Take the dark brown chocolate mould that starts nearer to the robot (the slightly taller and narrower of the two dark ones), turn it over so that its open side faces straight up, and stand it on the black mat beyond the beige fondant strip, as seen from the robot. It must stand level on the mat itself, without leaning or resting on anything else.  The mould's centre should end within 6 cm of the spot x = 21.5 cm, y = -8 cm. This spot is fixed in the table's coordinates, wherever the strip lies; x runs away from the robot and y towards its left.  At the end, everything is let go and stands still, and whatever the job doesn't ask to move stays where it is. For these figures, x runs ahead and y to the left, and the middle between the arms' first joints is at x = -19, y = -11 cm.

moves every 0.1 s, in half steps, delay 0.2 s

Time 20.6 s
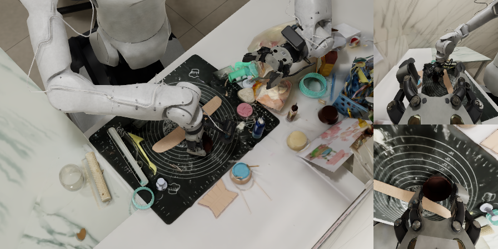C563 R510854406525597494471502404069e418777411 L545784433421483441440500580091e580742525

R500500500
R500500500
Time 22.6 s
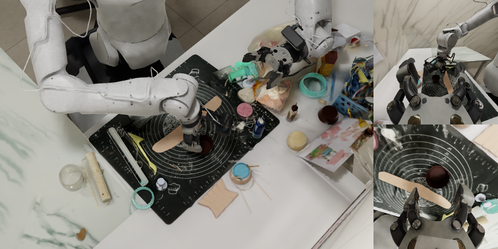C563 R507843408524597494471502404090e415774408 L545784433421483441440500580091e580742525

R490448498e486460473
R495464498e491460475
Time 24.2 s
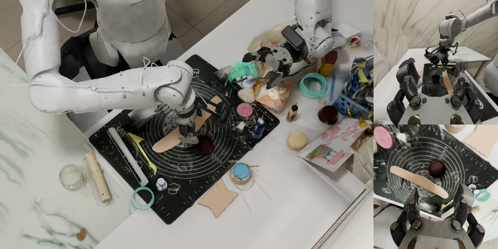C563 R505830408525597494471502404090e412766402 L545784433421483441440500580091e580742525

hold
hold
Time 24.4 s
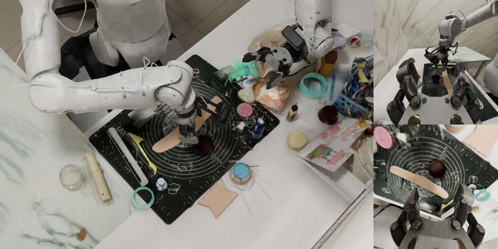C563 R505830408525597494471502404090e412766402 L545784433421483441440500580091e580742525

done
